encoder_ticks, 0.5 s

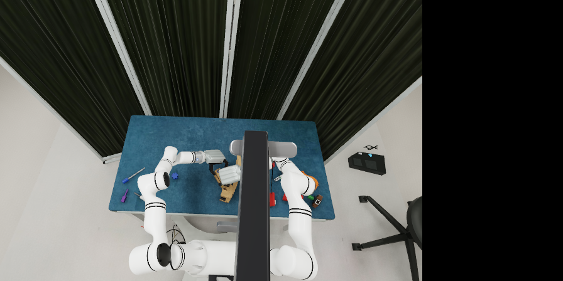R joints 82 -87 -15 -44 -135 75 35, 363 -25 129, 0 -1 -100, -34 94 -1, 47, tips -9 68 134, -8 136 140, -15 90 84, -33 89 79, -52 94 76. L joints -77 -96 15 -33 121 56 -78, 430 16 113, -47 -26 -84, 54 -84 -4, 56, tips -7 56 137, -6 131 145, 5 84 86, 23 85 82, 42 91 79. Camera -11 51 1268, 48 1 -88, 4 -100 1
2981,1058,1883,1552,506,2905,2446,47,-9,68,134,-8,136,140,-15,90,84,-33,89,79,-52,94,76,1173,956,2215,1668,3421,2682,1160,56,-7,56,137,-6,131,145,5,84,86,23,85,82,42,91,79

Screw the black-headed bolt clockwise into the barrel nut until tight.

2973,1045,1882,1562,506,2906,2441,54,-9,69,134,-8,136,140,-15,90,84,-33,89,79,-52,94,76,1175,926,2224,1697,3427,2681,1143,63,-7,56,137,-6,130,145,6,84,87,23,85,82,42,91,79
